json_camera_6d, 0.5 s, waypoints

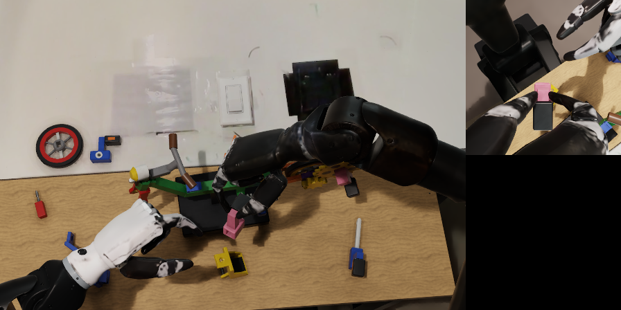R -1 87 846, -24 83 50, -86 -42 28, 11, tips 15 92 167, 13 123 187, 6 91 124, -8 97 116, -31 110 118. L -59 137 848, 92 27 30, 31 -95 -10, 37, tips -12 93 164, -12 151 170, -3 110 116, 11 112 111, 35 114 109. Camera 1118, 0 -35 -94
{"right": {"position": [-0.001, 0.087, 0.846], "rotation": [-0.446, 0.359, -0.820, -0.861, -0.422, 0.284], "gripper": 0.011, "thumb": [0.015, 0.092, 0.167], "index": [0.013, 0.123, 0.187], "middle": [0.006, 0.091, 0.124], "ring": [-0.008, 0.097, 0.116], "little": [-0.031, 0.110, 0.118]}, "left": {"position": [-0.059, 0.137, 0.848], "rotation": [-0.257, -0.188, 0.948, 0.310, -0.945, -0.104], "gripper": 0.037, "thumb": [-0.012, 0.093, 0.164], "index": [-0.012, 0.151, 0.170], "middle": [-0.003, 0.110, 0.116], "ring": [0.011, 0.112, 0.111], "little": [0.035, 0.114, 0.109]}}

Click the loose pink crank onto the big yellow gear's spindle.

{"right": {"position": [-0.002, 0.083, 0.838], "rotation": [-0.439, 0.372, -0.818, -0.861, -0.435, 0.265], "gripper": 0.000, "thumb": [0.015, 0.092, 0.167], "index": [0.013, 0.123, 0.187], "middle": [0.006, 0.091, 0.124], "ring": [-0.008, 0.097, 0.116], "little": [-0.031, 0.110, 0.118]}, "left": {"position": [-0.053, 0.137, 0.837], "rotation": [-0.323, -0.517, 0.793, 0.443, -0.823, -0.357], "gripper": 0.045, "thumb": [-0.012, 0.093, 0.164], "index": [-0.012, 0.151, 0.170], "middle": [-0.003, 0.110, 0.116], "ring": [0.011, 0.112, 0.111], "little": [0.035, 0.114, 0.109]}}
